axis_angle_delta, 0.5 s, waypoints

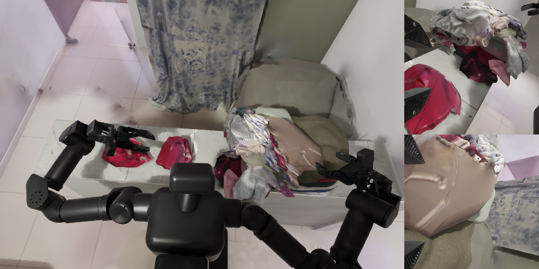R 265 -551 300, 70 40 -59, 49 -87 -1, 103. L 312 208 226, 8 -85 -52, -52 41 -75, 60. Camera -179 -43 1240, 48 1 -88, 7 -100 2

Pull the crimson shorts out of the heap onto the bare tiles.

left position: 0.0 -0.1 0.2; rotation: -0.14 -0.83 -0.54 0.2; gripper: 6.2
